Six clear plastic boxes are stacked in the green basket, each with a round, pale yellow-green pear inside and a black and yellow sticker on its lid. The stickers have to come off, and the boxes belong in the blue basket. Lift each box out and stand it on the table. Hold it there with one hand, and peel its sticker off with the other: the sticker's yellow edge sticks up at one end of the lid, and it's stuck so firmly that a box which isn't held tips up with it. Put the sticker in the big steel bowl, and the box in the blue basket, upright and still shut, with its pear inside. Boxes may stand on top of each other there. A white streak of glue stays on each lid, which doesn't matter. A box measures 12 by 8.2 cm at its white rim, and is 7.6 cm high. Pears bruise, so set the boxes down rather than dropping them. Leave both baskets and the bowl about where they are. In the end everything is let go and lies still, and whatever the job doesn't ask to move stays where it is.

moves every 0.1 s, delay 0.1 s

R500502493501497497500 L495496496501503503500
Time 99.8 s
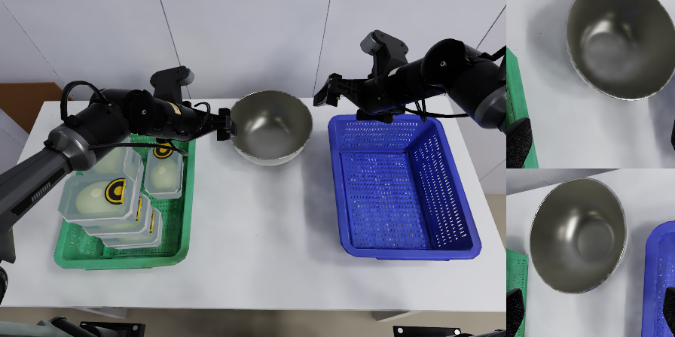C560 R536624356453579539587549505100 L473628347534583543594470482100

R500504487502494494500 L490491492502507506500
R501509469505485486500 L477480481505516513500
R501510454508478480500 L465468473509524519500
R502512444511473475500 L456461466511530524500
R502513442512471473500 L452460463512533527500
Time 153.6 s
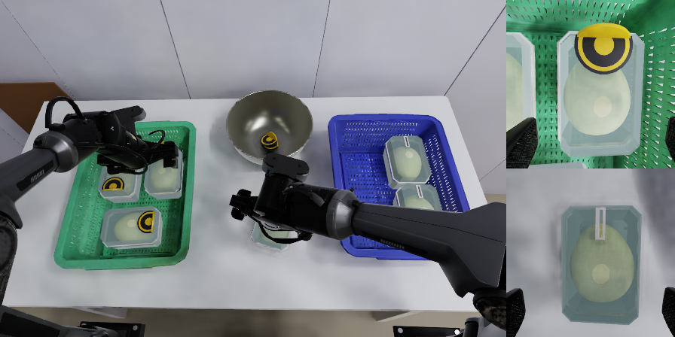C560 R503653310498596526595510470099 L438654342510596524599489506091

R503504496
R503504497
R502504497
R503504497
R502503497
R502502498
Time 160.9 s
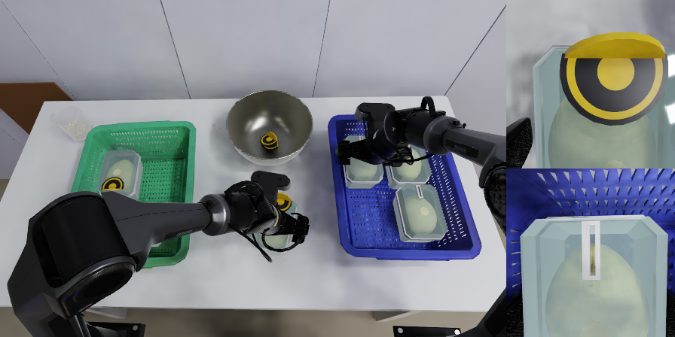C560 R557670352491596526600509498089 L504673314518596521594489469099

R499496497 L495503494504500502500
R499486498 L495500491510500502500
R495464496498496501500 L494497485519499502500
R490442495499492503500 L495492482525499502500
R477437491500482507460 L498489485523499500500
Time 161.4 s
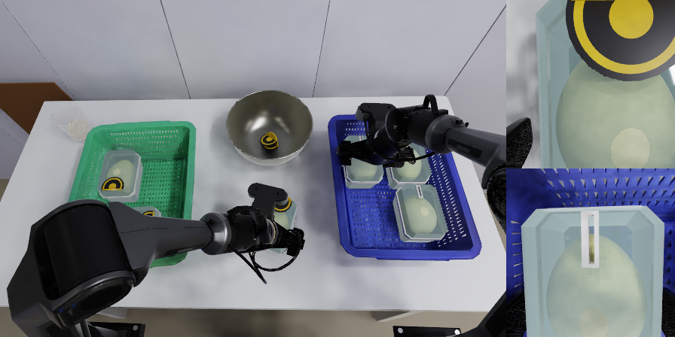C560 R557666350491597523600510499089 L501676309512594531594498467099

R468445485499474509460 L499489490519498499500
R456464478498465512461 L498490498512498499469
R449477473498459514480 L497492503507497499469
R445486470498456516492 L498492505504498499482
R444490470498455516500 L498493505503498499488
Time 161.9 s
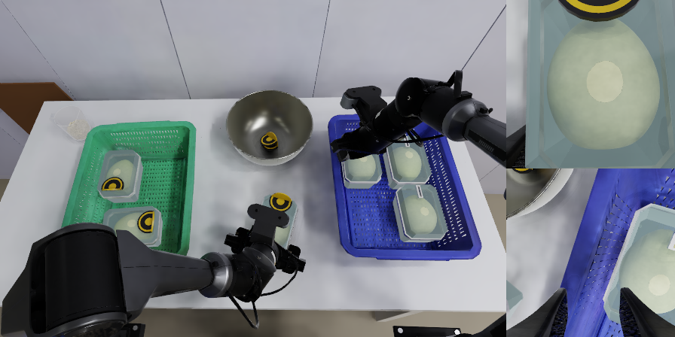C560 R543651344469594513590525536036 L501675305513587547594504466081

R444495470497455516500 L498496504502498500488
R445498469497455516500 L498500504502498500488
R452498472500459515500 L498502504
R458497475502464515500 L498504504
R470496482504474513500 L498504504
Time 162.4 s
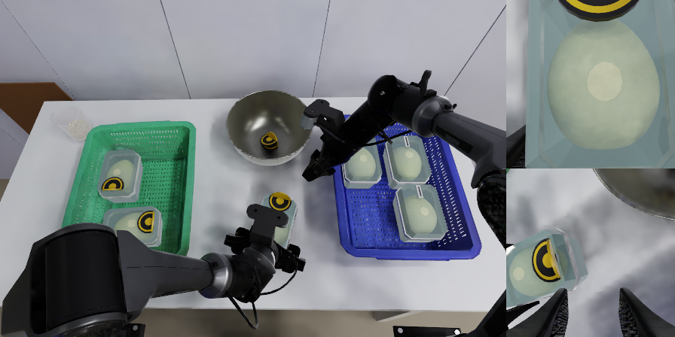C560 R522651334450585487549541577036 L501675305514586548594503467081

R478495487504481510500 L498504503
R488494492502489506500 L498503502
R493495494500493503500 L497503501
R496495495499496502500 L497503501
R497495496500497502500 L497503501
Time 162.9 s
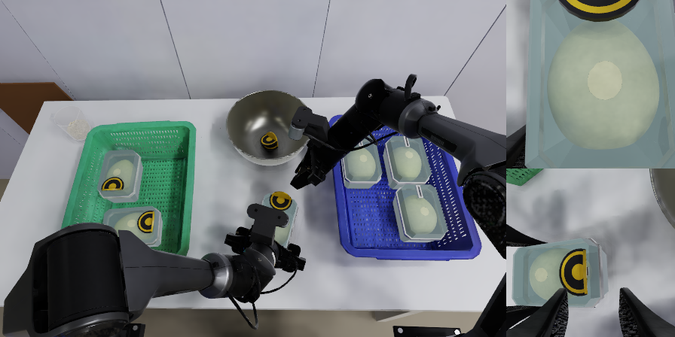C560 R516652331445581481531541586036 L501675306514586549594503467081

R497495496500497502500 L498503501
R497495496499497501500 L498503501
R498496496 L498503501
R498497497 L498503501
L498503500
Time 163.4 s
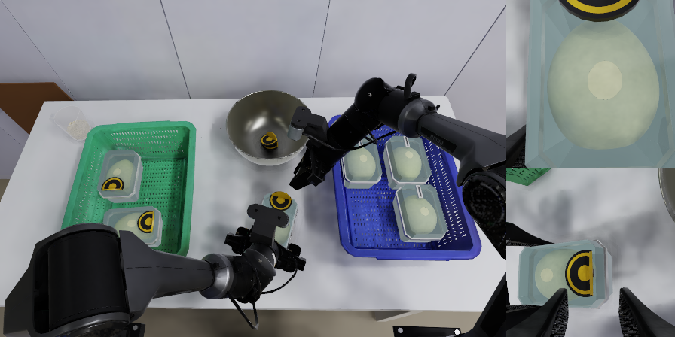C560 R515651330444580479528542586036 L501675306514586550594504467081

L498503500
L499503500
L499503500
R497505499499500499500 L499505500
R493510497497499498500 L499507500
R488519495495499496500 L499506500
R485526493494499495500 L498506499
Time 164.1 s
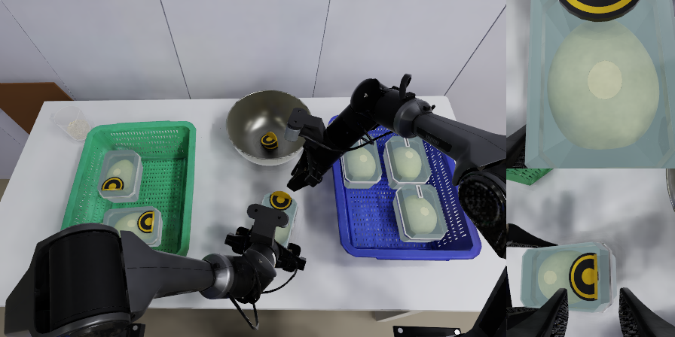C560 R513652329445580476527544586036 L501675306514585550594504467081

R486526492496499496500 L498506499
R488524494 L498506499
R492517499 L498506498
R495514500 L498506498
R498510500 L498506498
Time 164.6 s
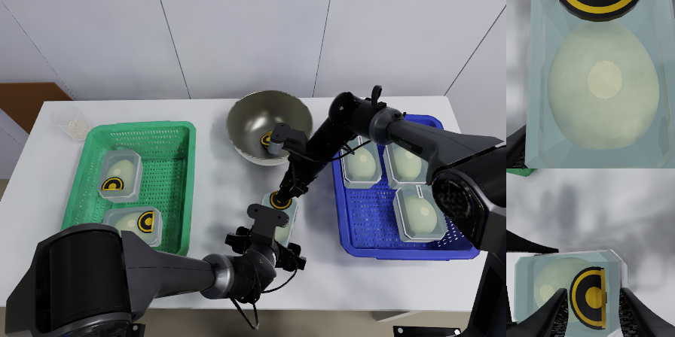C560 R508659326449581472526546585036 L501675306514585551594504467081

R500507500 L498506498
R500506500501501500464 L498506498
R500505500501501500464 L498506498
R500505501501501499479 L498506498
R500504498 L498506498
